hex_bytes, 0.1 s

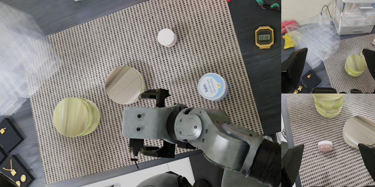R -242 704 8, -80 60 6, 8 2 100, 81. L -509 546 -67, 10 27 96, 99 -3 -10, 82. Camera 771, -33 94 8, 94 33 0

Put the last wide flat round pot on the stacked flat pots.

80C83F81A7CE7EA825000800800800800800800000
